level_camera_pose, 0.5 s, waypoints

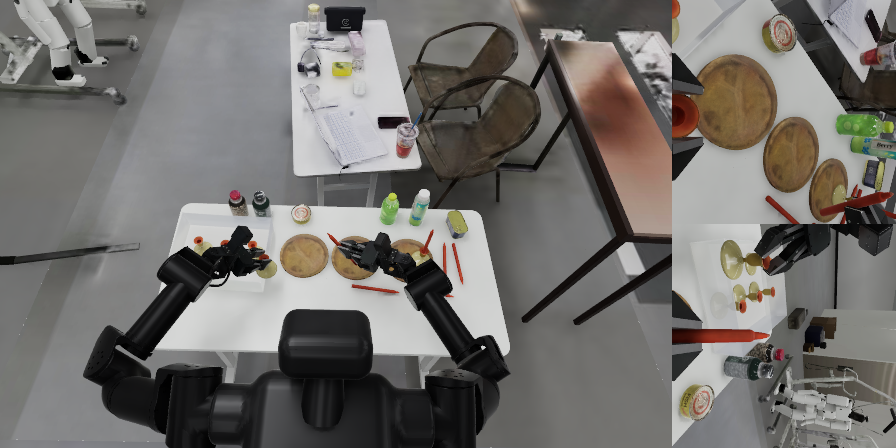R 48 1119 640, -87 23 45, 44 -7 89, 11. L -208 1151 616, 61 65 45, 59 -1 -80, 33. Camera 1338, 2 84 55, 100 -2 0
R512780410413523545544493589011 L448788404561565545559499420033

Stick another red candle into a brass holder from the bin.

R503759398412470537539499592000 L487790400577564503504500400020
